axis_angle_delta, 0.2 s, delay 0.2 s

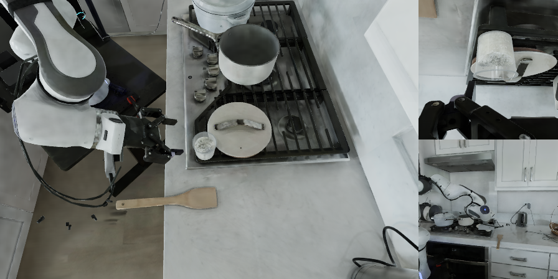R 590 21 143, 45 67 -59, -83 56 1, 87. Camera 846 -145 705, -30 34 -89, 75 67 0

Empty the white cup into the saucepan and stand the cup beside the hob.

position: 0.5 0.1 0.6; rotation: 0.35 -0.89 0.30 1.7
